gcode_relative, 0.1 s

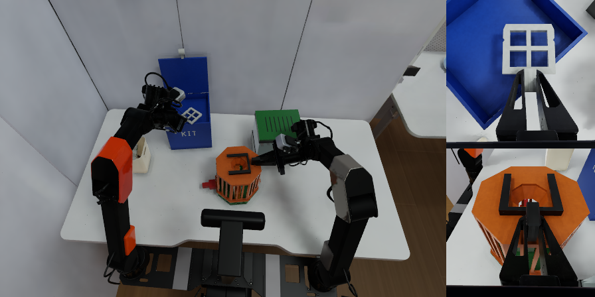R 297 -80 185, -14 96 -25, 99 15 1, 12. L 457 182 191, 58 -41 -70, -57 -82 1, 11. Camera -150 5 933, 55 3 -84, 6 -100 0

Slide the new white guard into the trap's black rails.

T1 G91 G1 X0.0 Y0.0 Z0.0 A0.0 B0.0 C0.0 S0.0
T2 G91 G1 X-7.6 Y-1.4 Z-0.4 A0.1 B0.3 C-1.0 S0.0
